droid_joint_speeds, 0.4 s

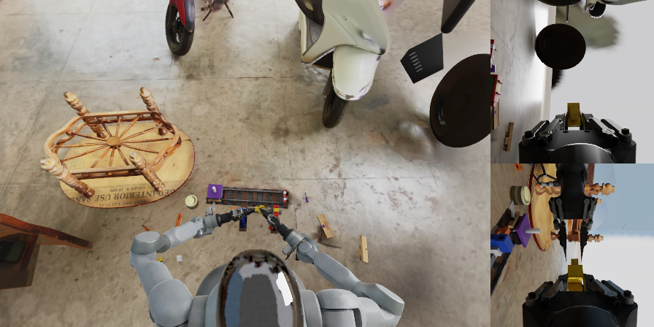R joints -57 44 -22 93 -59 -1 24, 439 -51 287, 71 70 -11, 6 11 99, 21. L joints 17 -54 72 -59 -130 25 63, 441 -9 282, 25 -96 8, 6 10 99, 25. Camera 46 17 1541, 47 1 -88, 0 -100 -1

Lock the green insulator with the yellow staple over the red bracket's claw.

[0.00, 0.00, 0.00, 0.00, 0.00, 0.00, 0.00, 1.00, -0.01, -0.05, -0.01, 0.01, -0.02, -0.01, -0.04, 0.76]
